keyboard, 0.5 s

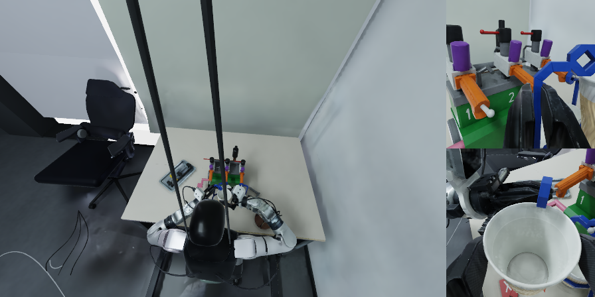R 25 817 357, -84 33 42, 48 12 87, 69. L -27 818 409, 70 -15 69, 70 -2 -71, 7. Camera 1026, 2 77 63, 100 -2 0

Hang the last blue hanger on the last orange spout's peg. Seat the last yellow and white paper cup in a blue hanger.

R> a12 f2 w12 i5 e1 j5 x1 L> x7
